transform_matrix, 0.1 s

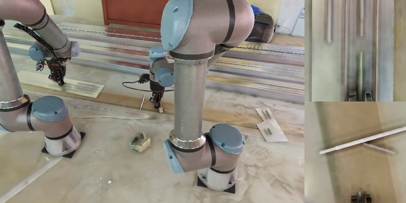R 323 -24 17, 0 0 -100, 97 -22 0, 12. L 383 566 20, 0 0 -100, -100 7 0, 14. Camera -533 -204 795, 74 18 -65, 23 -97 0
right matrix: 0.224 0.975 0.003 0.323 0.975 -0.224 0.000 -0.024 0.000 0.003 -1.000 0.017; gripper: 0.012
left matrix: -0.068 -0.998 -0.003 0.383 -0.998 0.068 0.000 0.566 0.000 0.003 -1.000 0.020; gripper: 0.014

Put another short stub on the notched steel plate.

right matrix: 0.224 0.974 -0.001 0.321 0.974 -0.224 -0.002 -0.028 -0.002 -0.001 -1.000 0.014
left matrix: -0.068 -0.998 -0.005 0.383 -0.998 0.068 -0.001 0.565 0.001 0.005 -1.000 0.035; gripper: 0.016
